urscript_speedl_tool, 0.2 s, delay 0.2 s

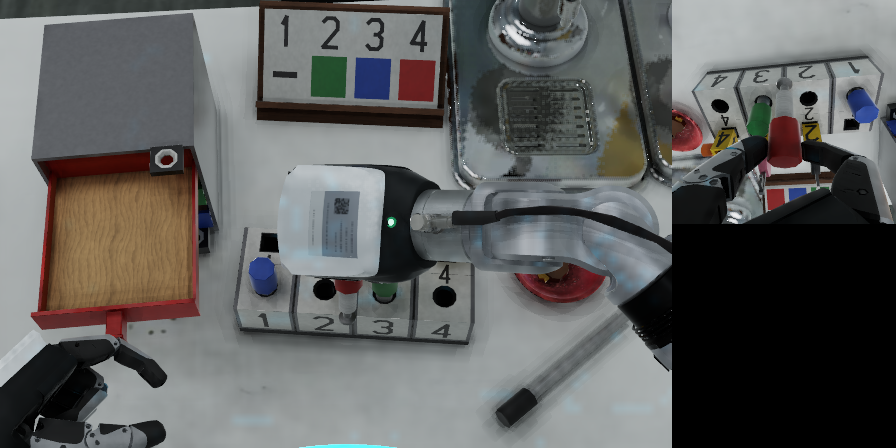R -7 683 331, 7 97 24, -98 2 19, 25, tips 11 112 168, 7 158 176, -1 112 105, -22 117 102, -41 128 102. L -164 676 211, 96 27 3, -11 30 95, 40, tips 13 106 164, 20 168 177, 17 111 102, 38 117 97, 57 126 94. Camera 843, -2 88 48, 100 3 0

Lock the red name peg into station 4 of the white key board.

speedl(in_tool([0.000, 0.000, 0.000, 0.00, 0.00, 0.00]), a=5) # right
rq_move(235) # right
set_thumb([0.000, 0.000, 0.000]) # right
set_index([0.000, 0.000, 0.000]) # right
set_middle([0.000, 0.000, 0.000]) # right
set_ring([0.000, 0.000, 0.000]) # right
set_little([0.000, 0.000, 0.000]) # right
speedl(in_tool([0.000, 0.000, 0.000, 0.00, 0.00, 0.00]), a=5) # left
rq_move(130) # left
set_thumb([0.000, 0.000, 0.000]) # left
set_index([0.000, 0.000, 0.000]) # left
set_middle([0.000, 0.000, 0.000]) # left
set_ring([0.000, 0.000, 0.000]) # left
set_little([0.000, 0.000, 0.000]) # left
